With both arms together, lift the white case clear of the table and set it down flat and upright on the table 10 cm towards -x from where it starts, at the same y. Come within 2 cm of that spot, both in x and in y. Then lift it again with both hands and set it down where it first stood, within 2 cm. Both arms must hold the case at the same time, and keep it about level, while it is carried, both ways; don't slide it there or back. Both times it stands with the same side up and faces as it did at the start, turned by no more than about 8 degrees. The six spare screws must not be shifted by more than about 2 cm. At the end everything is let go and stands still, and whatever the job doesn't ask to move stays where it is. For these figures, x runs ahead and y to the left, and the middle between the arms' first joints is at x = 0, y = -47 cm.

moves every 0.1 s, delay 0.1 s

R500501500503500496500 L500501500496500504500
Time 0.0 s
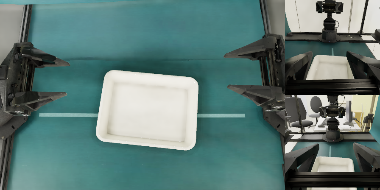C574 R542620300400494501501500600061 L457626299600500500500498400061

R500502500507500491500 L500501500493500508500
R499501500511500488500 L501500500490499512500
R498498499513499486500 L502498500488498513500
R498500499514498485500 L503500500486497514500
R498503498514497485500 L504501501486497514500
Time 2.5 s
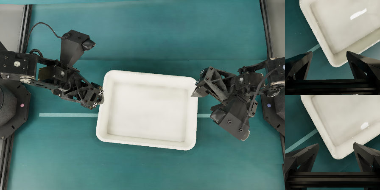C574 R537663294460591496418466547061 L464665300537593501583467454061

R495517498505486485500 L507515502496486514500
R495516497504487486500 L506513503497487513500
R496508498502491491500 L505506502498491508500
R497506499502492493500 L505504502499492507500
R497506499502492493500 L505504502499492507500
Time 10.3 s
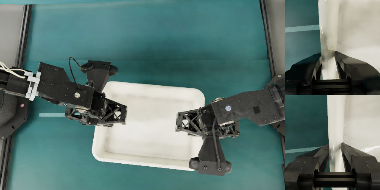C574 R536679277499600499401499511016 L468679284500600500600500490018

R499512473 L497510476
R499516482 L496514485
R499519489 L497516491
R499519492 L496516494
R500518496 L497515497
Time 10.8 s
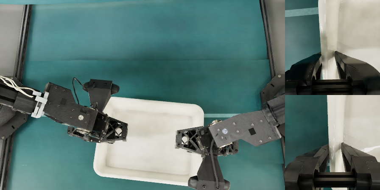C574 R537686267499600498401500511016 L468687275500600500599500490018

R500515498 L497513499
R500514499 L496511500
R499512499 L496508500
R500510499 L496507500
R499509500 L496507501
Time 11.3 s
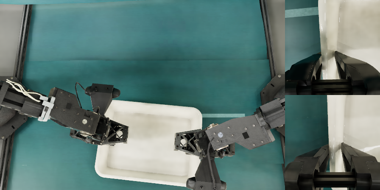C574 R537691267499600498401500511016 L468691275500600500599500490018

R501510500 L497506500
R500510499 L497507500
R500508500500500500529 L496506501501500501528
R500506500500500500528 L497505500501500500528
R500504501501500499522 L496504500501500501522
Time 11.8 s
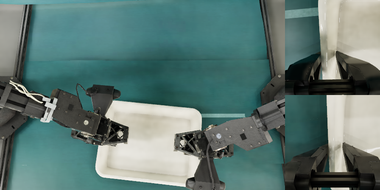C574 R536693267499600498401499511031 L468694275500600500599500490031

R501503501501500499505 L496500500500500500505
R500503501 L496499501
R499503501 L496499501
R499502500 L496498500
R499502501 L496499500
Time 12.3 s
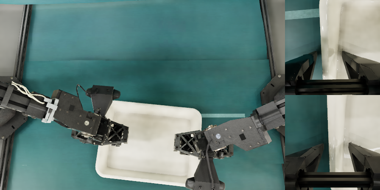C574 R537694267500600498401500511044 L468695275499600501600501490044

R500502501 L497497500
R500502501 L497498500
R499502501 L497497499
R499502501 L497497499
R499502501 L497497500
R499502500 L497498500
R500502501 L497498500
R499502500 L498497500
R499502500 L498497500
R499502501 L498497500
R500503501 L498497499
R500502501 L498497499
R499502501 L498498500
R499502500 L500497500
R499502500 L500498500
R500502500 L500498499
R499502501 L500498499
R500502501
R500502501
R499502501
R500502501
R499502500
R499502501
R500502501
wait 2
R499501500500500500460 L500499500500500500460
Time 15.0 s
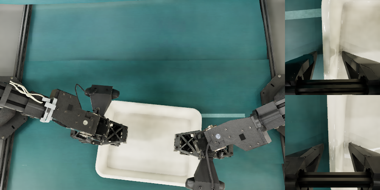C574 R537694267500600498401500511044 L468694275500600501600500490044

R500502500500500500460 L500499500500500500460
R499501500500500500471 L499500500500500501470
R502502500500500499484 L497502501501500502483
R502502500500500499484 L497502501501500502483
R502502500500500499484 L498501501500500502483
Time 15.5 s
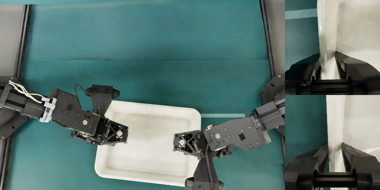C574 R536694267499600498401499511017 L468694275501600500600499490018

R502492500 L497493501
R502483500 L497484500
R502470499 L497472501
R503462499 L499465501
R504465500 L498468500
R504470500 L498473500
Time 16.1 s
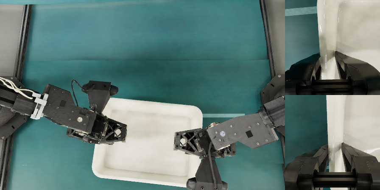C574 R536683267498600498401499511017 L468683275500600501600500490019

R504482500 L498484501
R503490499 L499492500
R503495499 L499498500
R504496499
R503496499
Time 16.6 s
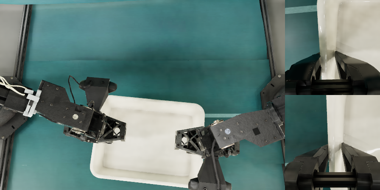C574 R536680267498600498401499511017 L468679275500600501600500490018

R503496499
R503496499
R504497499
R504497499
R503496499
R504497499
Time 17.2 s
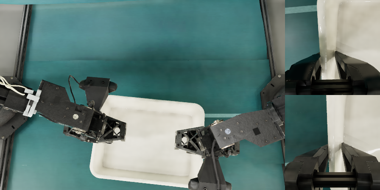C574 R535679267498600499401498510018 L468679275500600501600500490019

R504497499
R503496499
R503496499
R504497499
R504497499
R504497499
R503497499
R503497499
R503498512 L499500513
R503498526 L499500527
R503499538 L499502539
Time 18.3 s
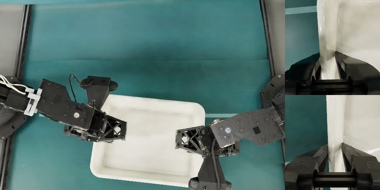C574 R536679269499600498401499511018 L468679277499600500599501490019

R503501543 L499503544
R502502538 L499504539
R502508536 L499510536
R503514534 L499515535
R503512526 L500513526
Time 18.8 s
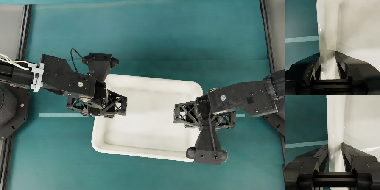C574 R535681287499600498401499510017 L468682295499600499599501490019

R503516516 L500518517
R502521510 L499522510
R501521507 L499521508
R502520506 L499519507
R502517504 L498517505
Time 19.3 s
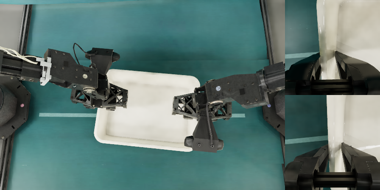C574 R536687291499600498401499510017 L468688299499600499600501490019

R501515503 L499515504
R501513503 L498513504
R501511503 L499510504
R502510503 L499510504
R502511504 L499511504
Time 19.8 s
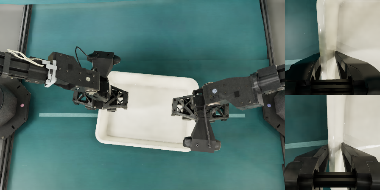C574 R535692291499600498401499511017 L468693299499600499599501490019

R502511503 L499511504
R502509503 L499509504
R502507503 L499507504
R502507503 L499507504
R502507503 L499507504
R502506503 L499507504
R502506503 L499507504
R502506503 L498508504
R502506503 L498508504
R502507503 L498508504
R502507503 L499507504
R502506503 L498508504
R502506503 L499507504
R501506503 L499507504
R502507503 L499507504
R502507503500500499520 L499507504502500499518
R502507503500501499520 L498508504502500499518
